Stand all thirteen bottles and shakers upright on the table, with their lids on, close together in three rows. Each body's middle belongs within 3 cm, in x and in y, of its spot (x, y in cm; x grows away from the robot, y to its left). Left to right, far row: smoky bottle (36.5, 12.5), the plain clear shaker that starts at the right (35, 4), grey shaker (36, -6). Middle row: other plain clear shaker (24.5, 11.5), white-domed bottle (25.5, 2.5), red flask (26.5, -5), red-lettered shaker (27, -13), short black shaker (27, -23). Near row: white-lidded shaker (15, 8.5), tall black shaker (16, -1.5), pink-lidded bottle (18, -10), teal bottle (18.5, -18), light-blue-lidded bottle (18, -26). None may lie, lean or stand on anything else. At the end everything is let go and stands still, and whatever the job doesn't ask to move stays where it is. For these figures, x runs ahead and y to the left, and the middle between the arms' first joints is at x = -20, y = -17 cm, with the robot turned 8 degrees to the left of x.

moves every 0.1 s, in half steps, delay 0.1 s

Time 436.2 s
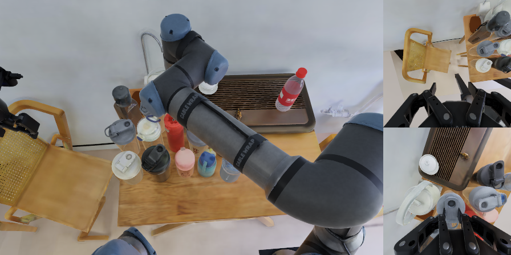C563 R490695377500600501542500409034 L385663325500600500600500493087

R502506500498500500515
R502504500500500500515
R502490500500500500514
R500478498
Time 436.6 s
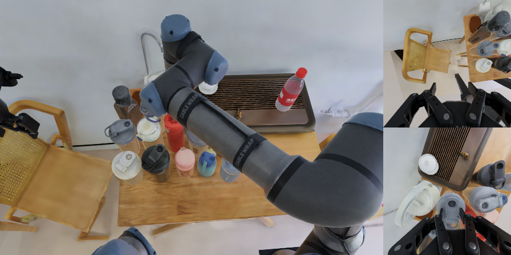C563 R491696377500600500542500409048 L385663325500600500600500493087

R500466498
R500454500
R500456500
R500454500500500500539
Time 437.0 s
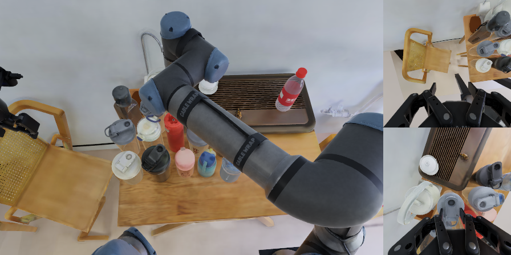C563 R491693377500600500542500409049 L385663325500600500600500493087

R500454500500500500539
R500462500500500500539
R500472500500500500539
R500482498500500502527
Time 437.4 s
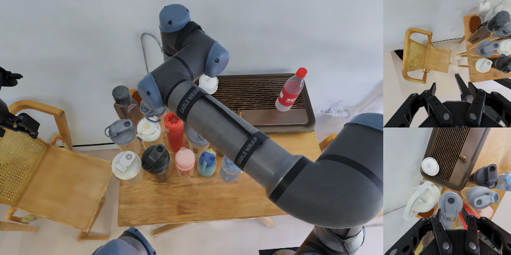C563 R491689377501600500542499409060 L385663325500600500600500493087

R500488498500500502513
R500492498
R500494500
hold
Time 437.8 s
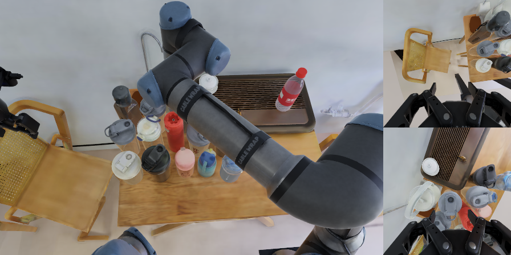C563 R491687377500600499542499409087 L385663325500600500600500493087

hold
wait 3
R512498502500498498500
R542486501500492498500
R588470503500484500500
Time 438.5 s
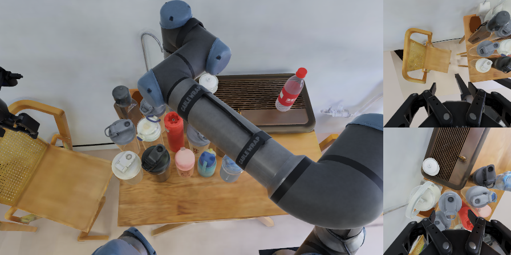C563 R491686377500600499542500409087 L385663325500600500600500493087

R639454499500476500500
R688438494500466500500
R724428482500460500500
R748424469500454500500
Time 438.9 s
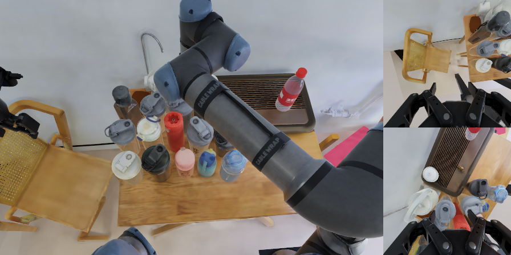C563 R506681377500600500550500413087 L385663325500600500600500493087

R695442470500464500500
R695446458500464500500
R688450449500464500500
R685454441500464500500
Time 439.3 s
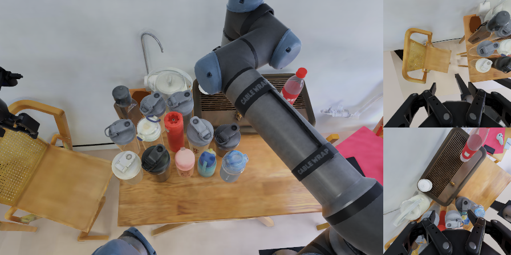C563 R532673374500600500564500423087 L385663325500600500600500493087

R669458441500466500500
R632470448500472500500
R587480465500482500500
R551490478500490500500
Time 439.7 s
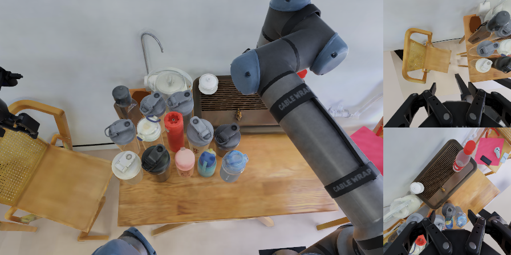C563 R552668368500600500574500433087 L385663325500600500600500493087

R526496487
R513500494
R504502497
R502502498
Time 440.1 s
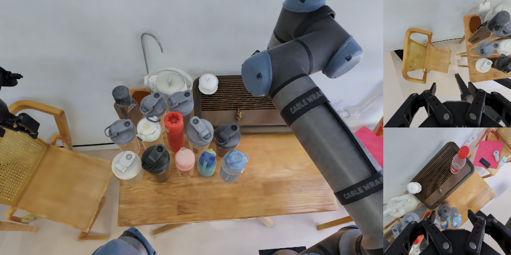C563 R556667366499600500576501435087 L385663325500600500600500493087

hold
R509500495500498500500
R535494482500492500500
R571486463500484500500
R610478439500474500500
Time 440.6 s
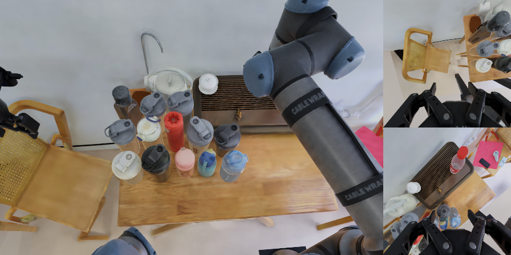C563 R558666365499600500577501436087 L385663325500600500600500493087

R646472414500466500500
R669470388500458500500
R680472368500454500500
R680476353500452500500
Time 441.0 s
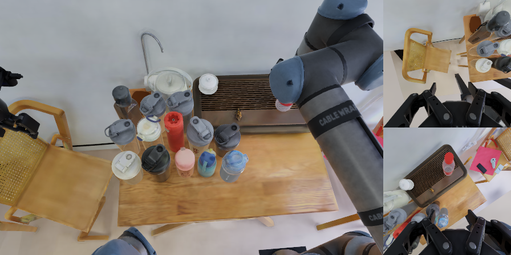C563 R574663355499600500584501447087 L385663325500600500600500493087

R666482348500454500500
R646488353500456500500
R617492370500462498500
R585496400500472498500
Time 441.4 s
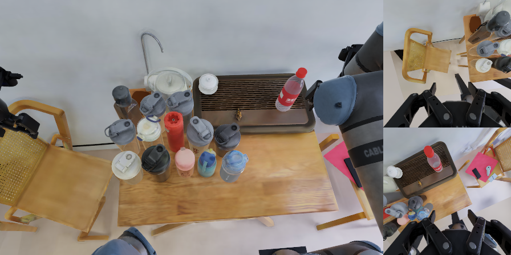C563 R595661338499600500593501464087 L385663325500600500600500493087

R553498434500482498500
R531500462500490500500
R515500480
R507500491
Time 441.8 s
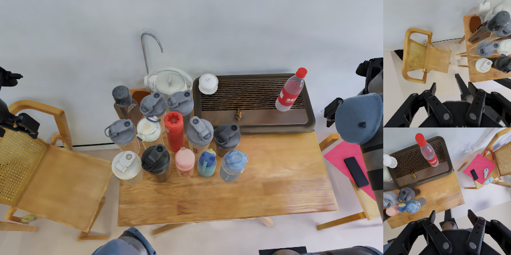C563 R603660328500600500596500473087 L385663325500600500600500493087

R502500496
hold
hold
hold
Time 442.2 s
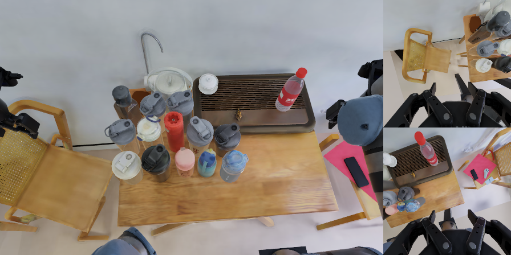C563 R603660327500600500596500473087 L385663325500600500600500493087

hold
hold
hold
hold
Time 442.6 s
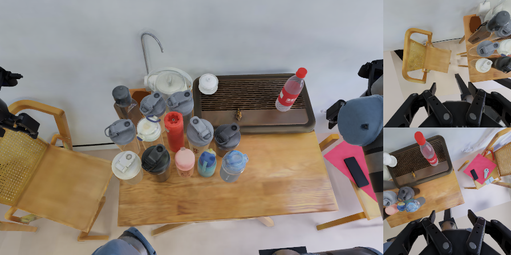C563 R603660327500600500596500473087 L385663325500600500600500493087

hold
hold
hold
hold
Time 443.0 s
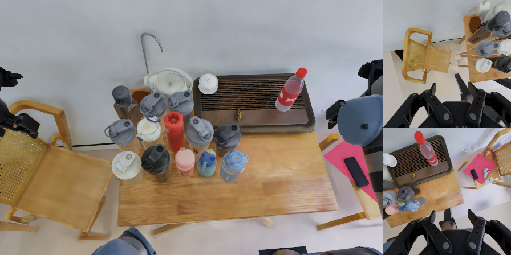C563 R603661327500600500596500473087 L385663325500600500600500493087

hold
hold
hold
hold
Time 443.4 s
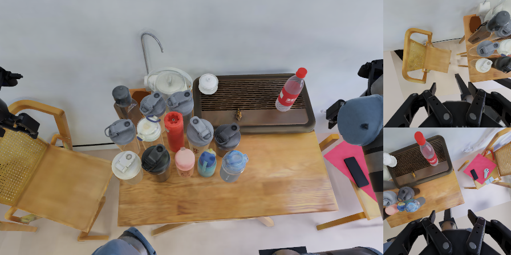C563 R603661327500600500596500473087 L385663325500600500600500493087

done
